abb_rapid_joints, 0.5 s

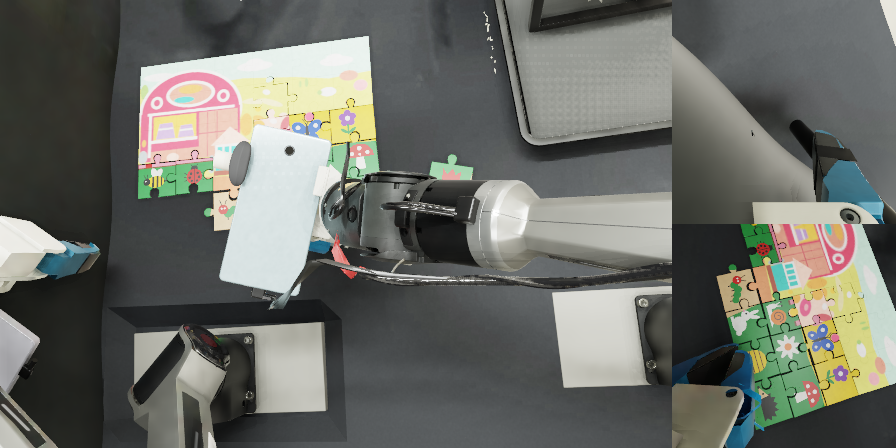R joints 73 96 -57 -14 23 145, 177 133 31, 29 45 -84, 93 -34 14, 0. L joints 46 58 -47 1 66 43, 171 415 77, 26 19 -95, 63 71 31, 51. Camera 1 0 703, 23 14 -96, -9 -98 -16
T_ROB_R: MoveAbsJ [72.6,96.5,-56.8,-13.7,22.7,145.1], vmax, fine, tool0;
T_ROB_R: g_MoveTo 0.0;
T_ROB_L: MoveAbsJ [46.3,57.6,-46.6,0.7,65.6,43.4], vmax, fine, tool0;
T_ROB_L: g_MoveTo 51.5;

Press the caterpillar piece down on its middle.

T_ROB_R: MoveAbsJ [71.5,107.1,-80.0,-6.8,38.1,140.5], vmax, fine, tool0;
T_ROB_L: MoveAbsJ [46.3,57.6,-46.5,0.7,65.5,43.3], vmax, fine, tool0;
T_ROB_L: g_MoveTo 50.8;
